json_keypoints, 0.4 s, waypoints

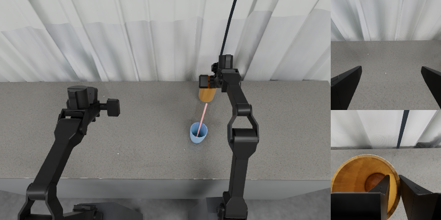R 583 -293 155, 56 -4 -83, -7 -100 0, 10. L 420 215 293, 77 -7 -64, -9 -100 1, 86. Camera -22 -39 999, 48 0 -88, -4 -100 -2
{"right": {"points": [515.5, -288.5, 253.8, 583.9, -278.4, 154.6, 581.8, -308.3, 154.7]}, "left": {"points": [327.6, 224.0, 369.0, 415.1, 162.5, 293.2, 424.2, 267.8, 292.0]}}

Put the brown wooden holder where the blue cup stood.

{"right": {"points": [514.9, -289.4, 252.9, 583.4, -284.0, 154.0, 582.1, -303.9, 154.0]}, "left": {"points": [259.5, 297.6, 426.6, 357.8, 260.9, 348.0, 339.1, 365.2, 347.2]}}
